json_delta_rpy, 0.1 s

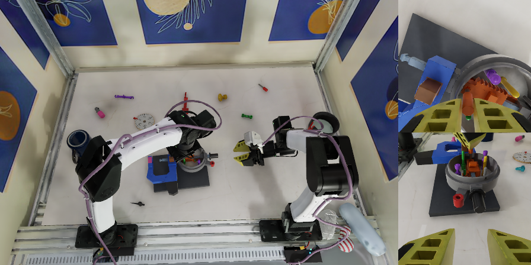R 247 -140 100, 1 95 -32, 100 -1 -1, 26. L 251 53 111, 19 13 -97, 52 -86 -1, 8. Camera -175 -7 977, 51 0 -86, -3 -100 -1

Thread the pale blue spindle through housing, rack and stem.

{"right": {"grip": 0.29}, "left": {"position": {"x": 0.1, "y": -0.3, "z": -1.7}, "grip": 0.00}}
